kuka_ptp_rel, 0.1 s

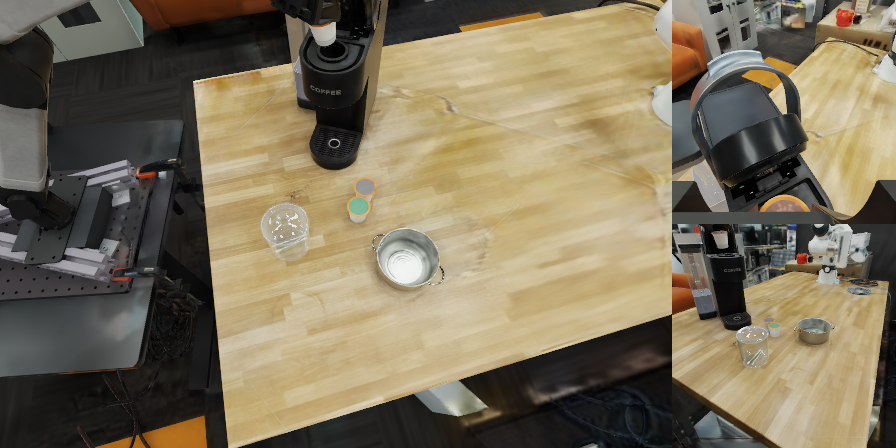R joints 11 127 139 -43 -28 -17, 557 175 350, 66 61 -44, 68 -73 2, 46. Camera 542 -358 664, 3 45 -89, 100 -7 -1

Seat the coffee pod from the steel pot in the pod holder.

PTP_REL {A1 0.02, A2 -0.01, A3 -0.24, A4 0.13, A5 0.03, A6 0.02}
GRIP(39.8)
